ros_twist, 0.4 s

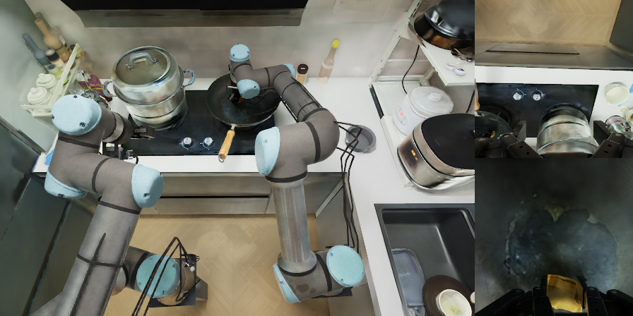R 766 0 110, 14 1 -99, -74 67 -10, 39. L 370 338 412, 46 1 -89, 1 100 2, 88. Camera -97 48 1067, 50 -2 -87, -5 -100 0

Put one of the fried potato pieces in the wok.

right_twist: {linear: {x: 0.000, y: -0.001, z: -0.014}, angular: {x: -0.02, y: 0.00, z: 0.00}}
right_gripper: {position: 0.056}
left_twist: {linear: {x: 0.000, y: 0.000, z: 0.000}, angular: {x: 0.00, y: 0.00, z: 0.00}}
left_gripper: {position: 0.088}
